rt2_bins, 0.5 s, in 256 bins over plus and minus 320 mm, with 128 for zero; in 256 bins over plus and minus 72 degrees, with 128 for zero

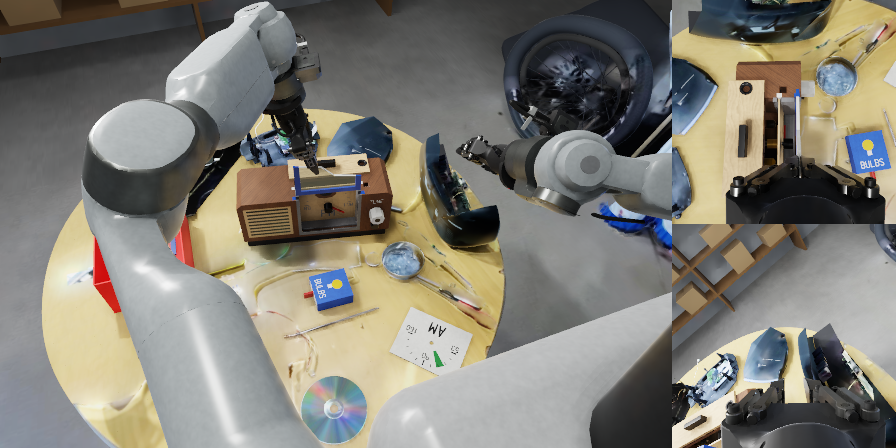R 543 -251 256, 78 -3 -62, -41 -78 -47, 23. L 624 16 221, -6 -27 -96, -98 21 0, 4. Camera -6 195 891, 58 -20 -79, -33 -94 0

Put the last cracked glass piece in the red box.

0 128 128 128 128 128 128 185 145 165 135 131 110 133 255
